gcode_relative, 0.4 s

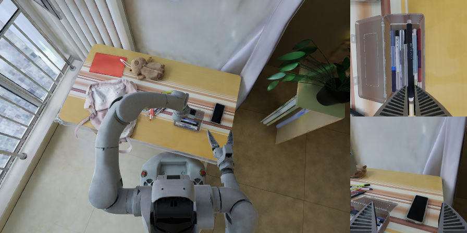R 335 -265 198, 93 -1 -38, 0 -100 1, 119. L 450 -41 72, 0 -2 -100, -96 29 0, 10. Camera 52 2 1277, 33 -1 -94, -1 -100 1

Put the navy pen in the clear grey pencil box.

T2 G91 G1 X-0.2 Y0.4 Z-21.5 A0.0 B-0.1 C0.3 S0.0
